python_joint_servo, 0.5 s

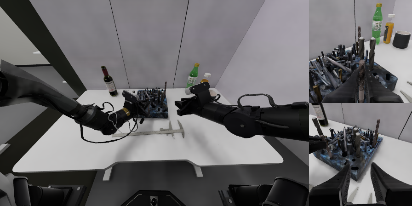R joints 32 78 -25 5 -20 -6, 311 -130 186, 78 44 -44, 50 -87 0, 32. L joints -39 110 -36 0 -58 1, 360 30 138, 77 -60 -22, -61 -79 -1, 9. Camera 17 -11 456, 73 0 -68, 0 -100 0
right.servo_j([0.550, 1.360, -0.438, 0.087, -0.357, -0.100])
right.gripper.move(0.032)
left.servo_j([-0.673, 1.927, -0.621, -0.004, -1.013, 0.025])
left.gripper.move(0.009)

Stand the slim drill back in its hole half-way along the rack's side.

left.servo_j([-0.673, 1.927, -0.620, -0.006, -1.019, 0.022])
left.gripper.move(0.032)
